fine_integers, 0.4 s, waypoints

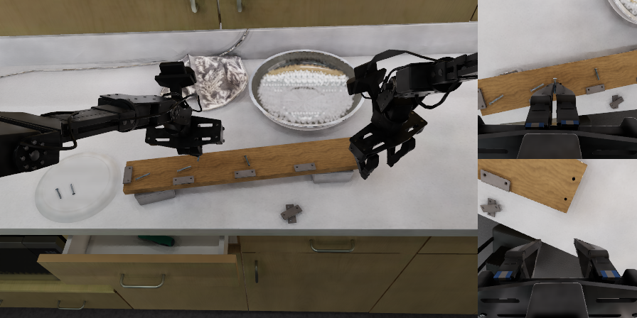R 398 -318 108, 0 1 -100, 36 -93 -1, 62. L 500 43 111, 34 -17 -92, -23 -97 9, 3. Camera -6 -18 715, 61 -3 -79, -13 -99 -6
39804,-31837,10794,-30831,-5679,36,6199,49960,4349,11086,29406,-3119,5477,261

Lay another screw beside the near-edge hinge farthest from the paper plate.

39795,-31833,10773,-30840,-5658,38,6314,49519,-11356,11467,27489,-7008,6530,0
